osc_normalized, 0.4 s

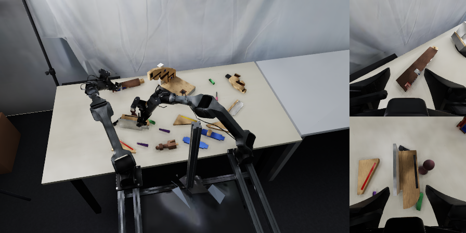R 310 195 75, 17 45 -88, 93 -36 -1, 88. L 641 335 65, 67 -50 -55, -60 -80 -1, 81. Camera -560 166 1146, 62 -12 -78, -18 -98 0

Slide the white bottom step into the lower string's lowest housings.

[0.009, 0.041, -0.067, 0.000, 0.000, 0.000, -0.81, 0.001, 0.003, 0.000, 0.000, 0.000, 0.000, -0.66]
